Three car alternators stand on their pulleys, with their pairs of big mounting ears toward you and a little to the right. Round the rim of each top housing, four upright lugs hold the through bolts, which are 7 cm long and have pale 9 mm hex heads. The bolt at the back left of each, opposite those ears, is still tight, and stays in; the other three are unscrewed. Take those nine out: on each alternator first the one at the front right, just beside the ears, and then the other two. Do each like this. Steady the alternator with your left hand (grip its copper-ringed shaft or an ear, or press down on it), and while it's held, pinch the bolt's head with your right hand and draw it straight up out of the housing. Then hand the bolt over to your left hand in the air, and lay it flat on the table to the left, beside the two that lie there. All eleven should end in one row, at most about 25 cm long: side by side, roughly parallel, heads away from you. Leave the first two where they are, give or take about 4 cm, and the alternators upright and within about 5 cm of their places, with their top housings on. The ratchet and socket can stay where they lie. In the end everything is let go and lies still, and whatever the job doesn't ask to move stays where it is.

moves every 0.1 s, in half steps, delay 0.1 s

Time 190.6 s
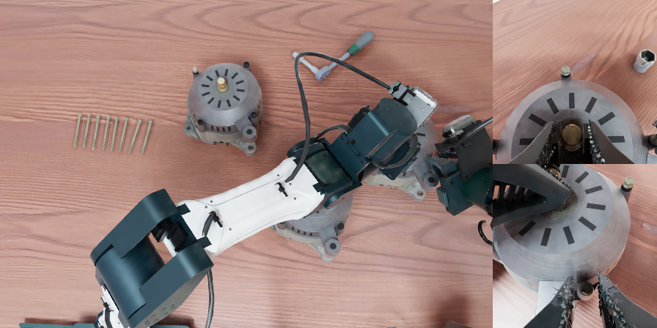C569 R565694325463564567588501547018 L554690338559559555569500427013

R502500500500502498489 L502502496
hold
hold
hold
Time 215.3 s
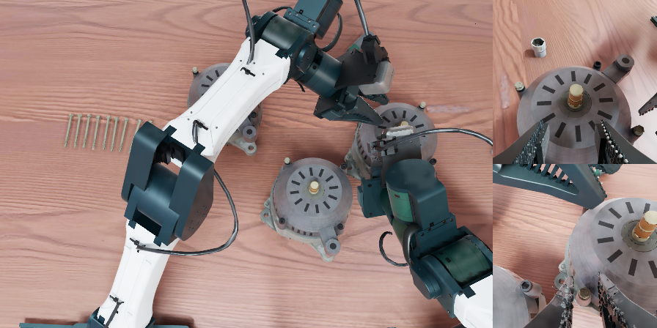C569 R542690324489557581599499514018 L545684340579553469466497406029

L519488489502506494500
L515486489502506494500
L516486491502506494500
L516486491502506494500
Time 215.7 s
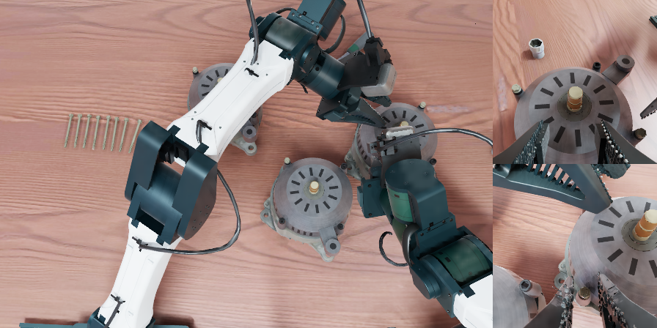C569 R542690324489558581599499514018 L546685339579552469465497406029

L516486491502506496500
L511490489
L506496492
L502500496
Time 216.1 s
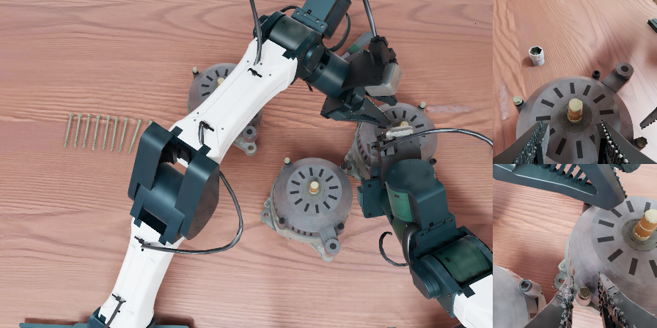C569 R542690324489558581599499514018 L548683339580551468463499407029

hold
hold
hold
R498504500 L506508496
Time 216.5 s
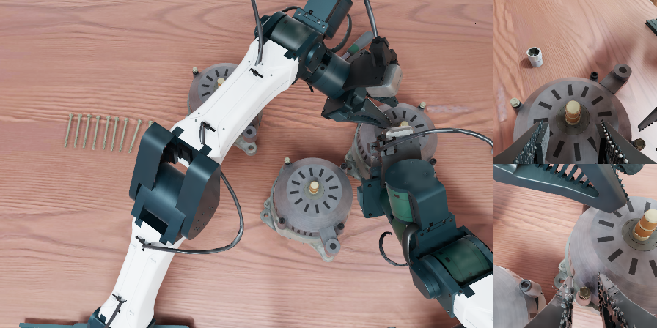C569 R542690324489558581599499514018 L548683338580551467462499407029

R498506500 L514516493
R500512500 L519524489
R500512500 L519532485496498504500
R500512498 L511534485492496506500
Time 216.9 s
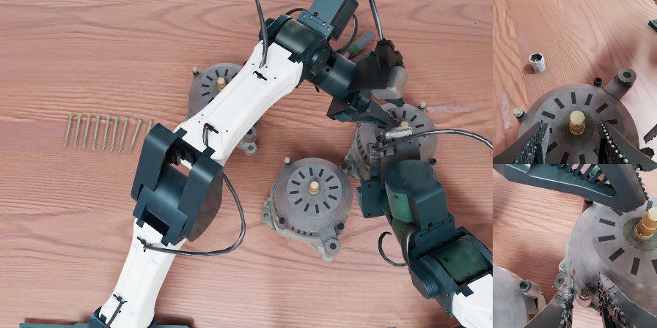C569 R542691324489557581599499514018 L551683338580550467461503408029

R500510498 L507530490492494506500
R500508500 L506528494494494506500
R500510500 L506524494494494506500
R500508500 L504520496494494506500
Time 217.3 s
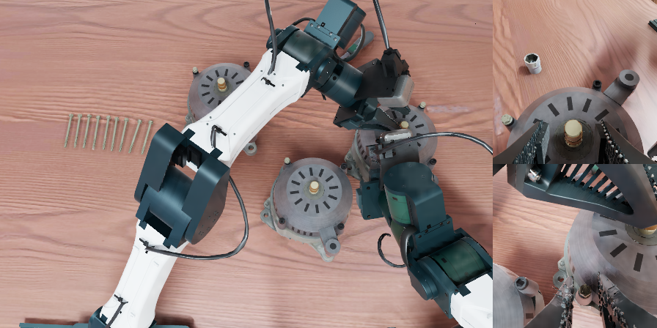C569 R542693324489557581599499514018 L553686336580549466461502408029

R500508498 L504522496494494506500
R498508500 L504526496496494508500
R498506500 L502526496496494508500
R500504500 L500524496496496508500
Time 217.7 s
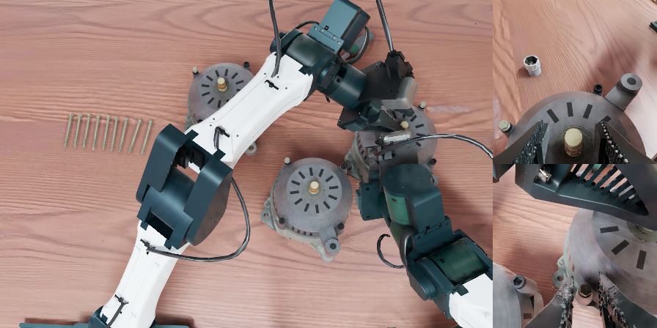C569 R542694324489557581599499514018 L555687336581549466461502408029

L496520498496494508500
L494520500496494506500
L494520502496494508500
L494516500496494506500
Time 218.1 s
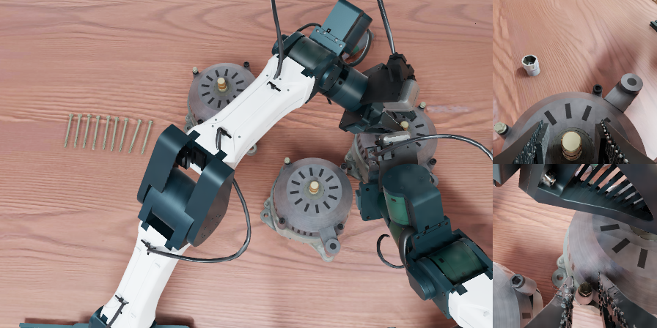C569 R542694324489558581599499514018 L555688335580549466461501408029

L496510500498496506500
L496506500
hold
L500496500
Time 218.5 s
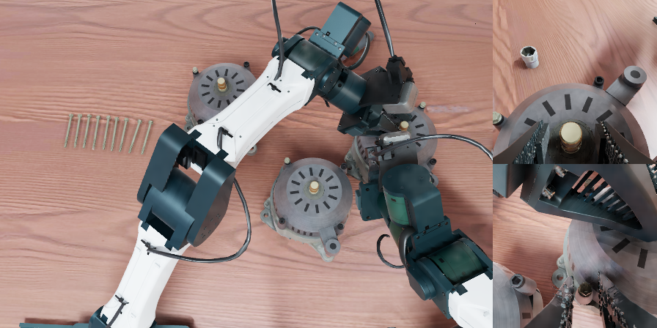C569 R542694324489558581599499514018 L554690335580551467463499407029

L500494498
L500494498
L500494498
L500494500
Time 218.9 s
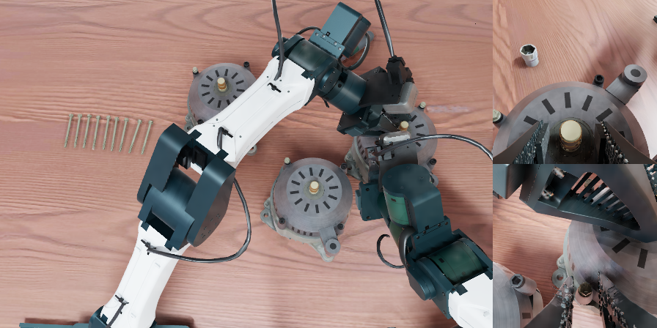C569 R542694324489558581599499514018 L554691335579551467463498407029

L500494500
L502494500
L502494500
L502494500
L500494500
L500494502
L500494502
L500494500
L500494500
L500494502
L500494500
L500494500
L500494502500500498471
L500494500500500498471
L500494500500500498488
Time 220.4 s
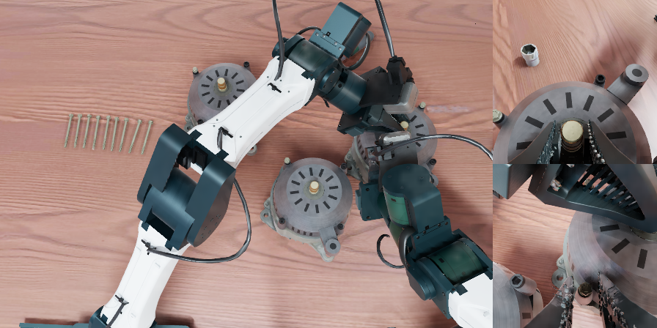C569 R542694324489558581599499514018 L554691336579552468463499407013

L500494498498500498488
L500494498498500498488
R500500500500500500489 L500494498
R500500500500500500489 L500494498
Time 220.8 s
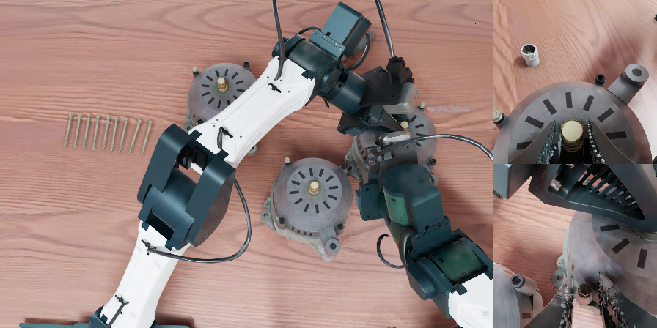C569 R542694324489558581599499514014 L554691336579552468463499407013

L500494498
L500496498
L500494498
L500496498
L500496498
L500496498
L500496498
L500496498
L500496498
L500496498
L500496498
L500496496
L500496496
L500496498
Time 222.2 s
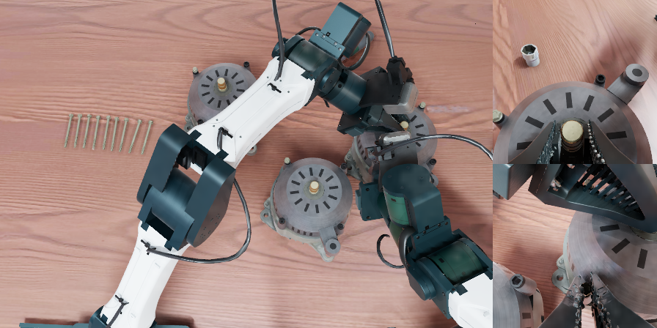C569 R542694324489558581599499514008 L554691336579552468463499407013

L500496498
R500494500 L500496498
R500490500 L502496496
R498478502 L502496498
R498468504502500500500 L500496498
R496454506 L500496498
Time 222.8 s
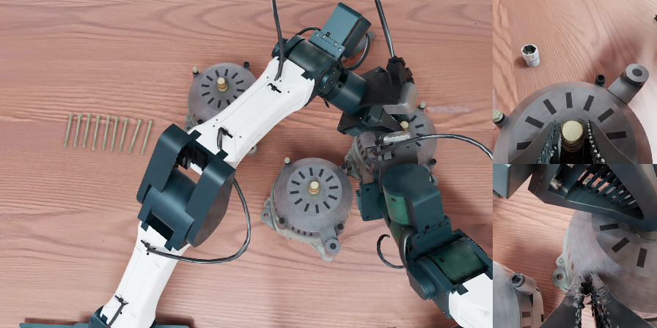C569 R542694324489558580599499514008 L554691336579552468463499407013

R496442506506500502500 L500496498
R496432508508500504500 L502496498
R496426508510500503500 L502496498
R496422508508500504500 L500496498
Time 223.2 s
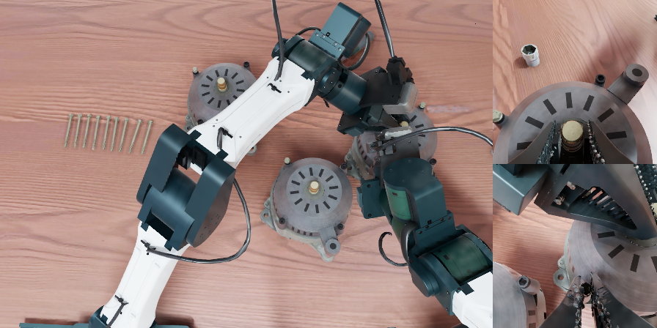C569 R542690324489560580599499514008 L554691336579552468463499407013

R496418508508500504500
R496416508510500503500
R496418508510500503500 L502496498
R498422506508500504500 L502496498
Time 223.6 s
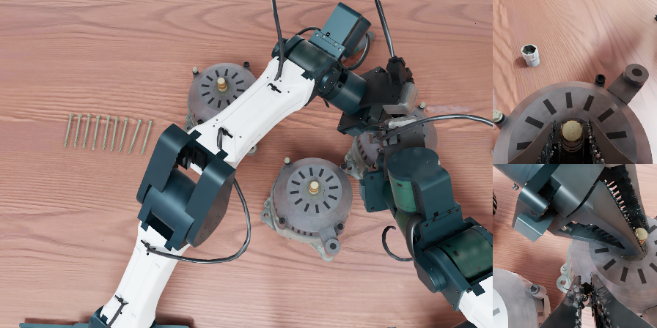C569 R542682324489559580599499514008 L554691336579552468463499407013

R498422506508500502500 L500496500
R498442504506500502500
R500462502504500502500 L502496500
R502474496500498506500 L490482505500496494514
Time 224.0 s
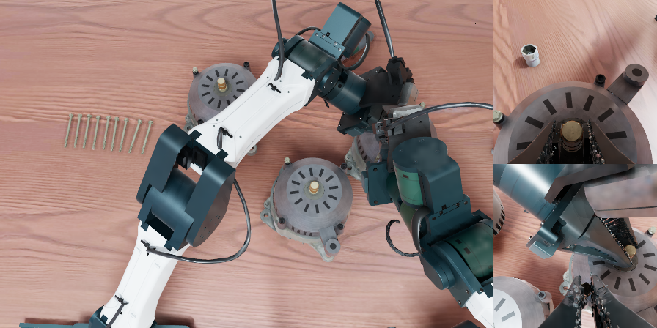C569 R542675324489559580599499514008 L554691336579552468463499407013

R502470494501496514500 L476468509502490492512
R500460500502494528500 L452458509499482484509
R498454506504492538500 L429470524503472486500
R492456506504490538500 L430498530500470494500
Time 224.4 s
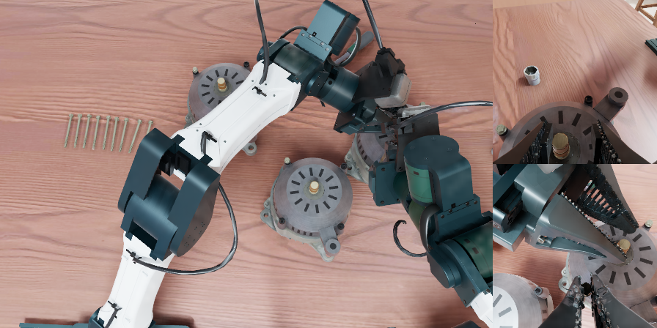C569 R544676324487560579599505513008 L551680333586540468465500406025

R487456517504486544500 L426532536492464496500
R485456523507486548500 L430556538490460497500
R485464519504486542500 L442566533486464503500
R479476523502486538500 L456562532484464503500
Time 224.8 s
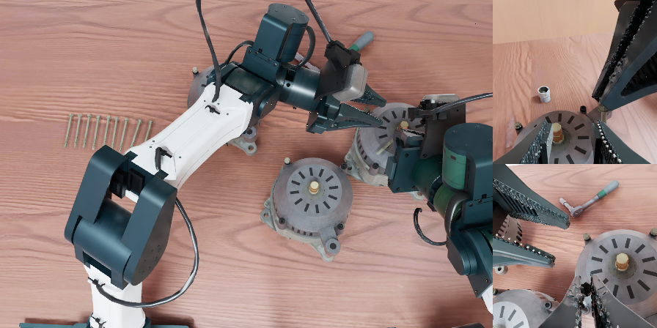C569 R546672327476555580596524513008 L541672334594524475474502403025

R481482527502490536500 L470560532490464499500
R488486529502492534500 L474562531488464499500
R489492521500494530500 L476562535486464503500
R489498517497494522500 L484560541488464505500
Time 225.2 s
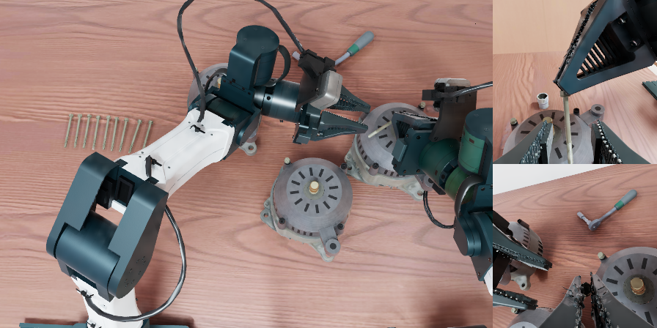C569 R546670333466548581591539515008 L536672331597514478478499402025

R489504513497494518500 L490556545494464506500
R493506512497496514500 L494552546498466506500
R495504510497498512500 L497550548502466504500
R497508510497498512500 L499550548504464504500
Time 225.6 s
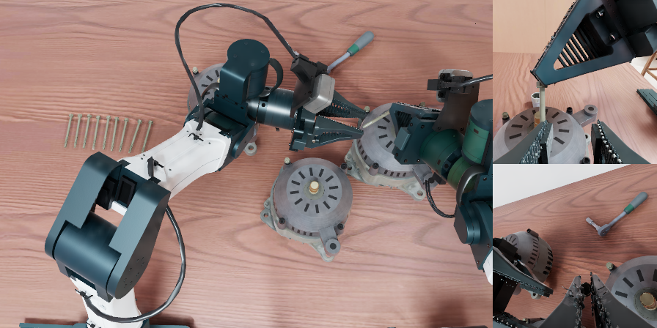C569 R546670336462545581587547515008 L535673330597510479480494402025

R497504510499498510500 L499554548502464504500
R496506504498498506500 L501556550502466506500
R494506498498496504500 L501554552502466508500
R496504496 L501556554504466508500
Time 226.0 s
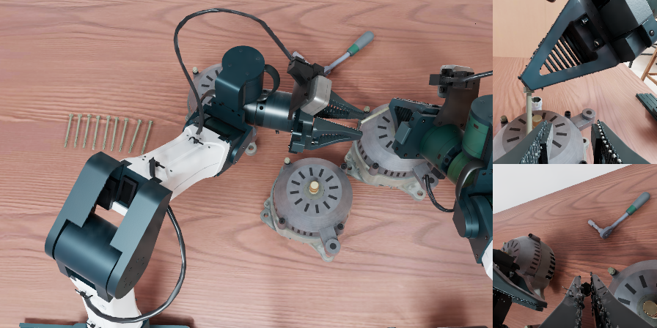C569 R546670338461544581586550514008 L534672330598507479480493402025

R496504496 L501556554506466508500
R496504498 L503556554508466508500
R496504498 L503552554506466508500
R496504498 L503544552506470508500
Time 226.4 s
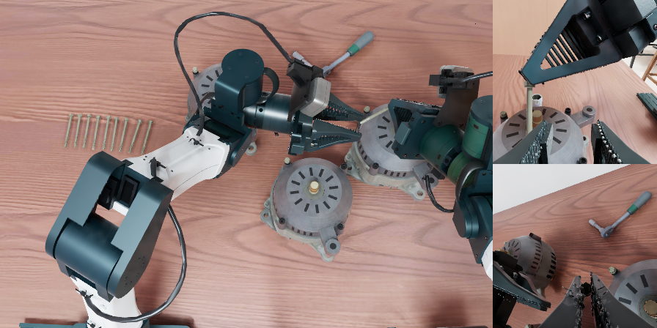C569 R545670338460544581585550515008 L534674330598508481482492402025

L502530546506474506500
L502516538506478504500
L502508532504480504500
L499506524502484502500
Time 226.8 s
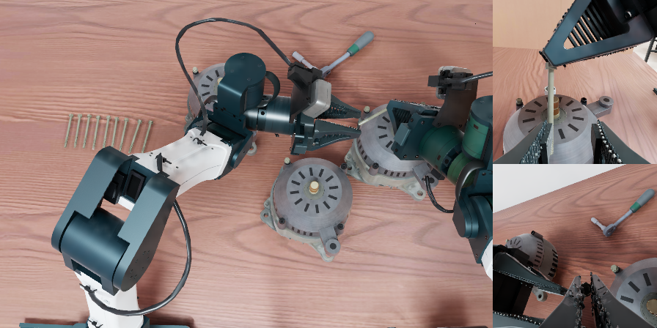C569 R545671338459544580585551515008 L535678333599510488489494401025

L499504518500490502500
L499502510500494502500
L500500504
hold
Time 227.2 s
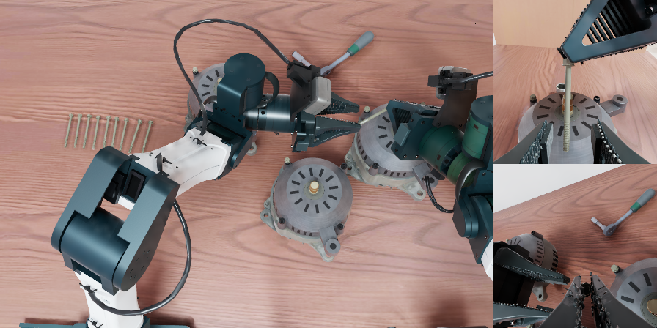C569 R545671338459544580585551516008 L535679336599511494494496400025

hold
hold
L500496498
L500496498
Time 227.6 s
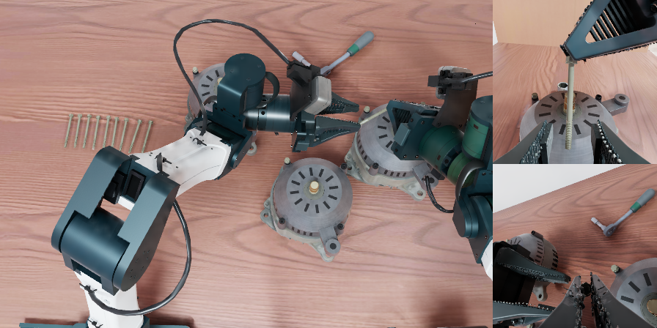C569 R545671338459544580585551516008 L535680336599512495496495400025

L500496498
L500494498
L500494498
L500496498
L500494498
L500494498
L510496499
L520498501
L532500502502502498500
L540502506504502498500
L542506502
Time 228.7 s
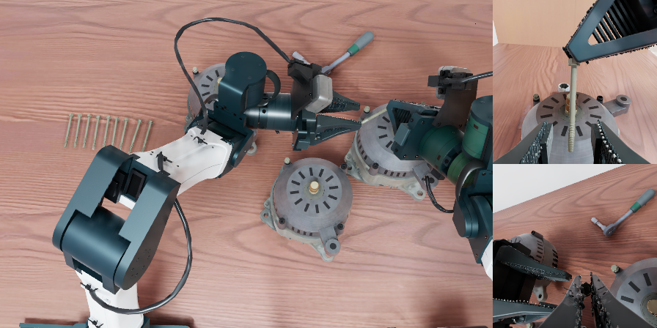C569 R545671338459544580585551516008 L536680337599512495495495400025

L538504500
L528498500
L524498503
L520498503
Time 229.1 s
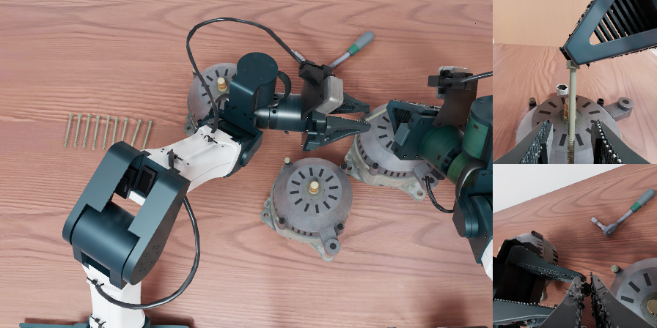C569 R545671338459544580585551516008 L539681337599512494494496400025

L518498501
L518498501
L518498501
L514500499
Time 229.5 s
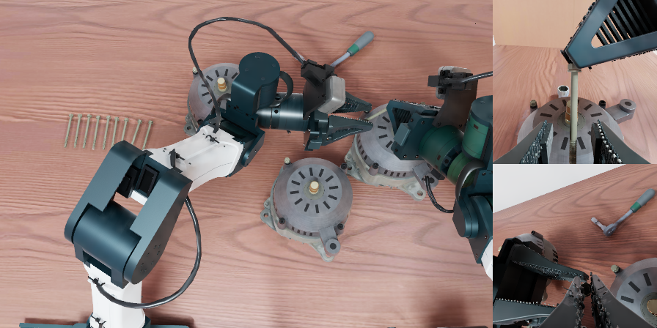C569 R545671338459544580585551516008 L540680337599512494494497400025

L506500502
L502500502500500500476
L502498502500500500476
L500500500500502500493
